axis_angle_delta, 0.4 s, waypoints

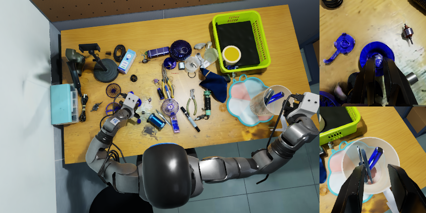R 186 -485 237, 63 -35 -70, -44 -90 5, 30. L 297 109 26, 49 -38 -78, -57 -82 3, 9. Camera 120 17 941, 16 -2 -99, -13 -99 0

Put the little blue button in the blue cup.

right position: 0.0 0.0 0.0; rotation: -0.91 0.32 -0.26 0.1; gripper: 3.0
left position: 0.9 0.1 0.6; rotation: -0.13 -0.96 0.24 2.2; gripper: 0.0
